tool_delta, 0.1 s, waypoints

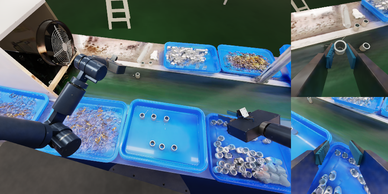R 363 566 264, -28 71 65, 92 0 39, 43. L -146 599 597, 32 70 64, 89 0 -45, 24. Base. Head 14 57. Camera 675, 1 85 53, 100 -1 0

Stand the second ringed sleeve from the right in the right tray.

R500500500501500499499 L493540484493500507494 B500500500 E499496
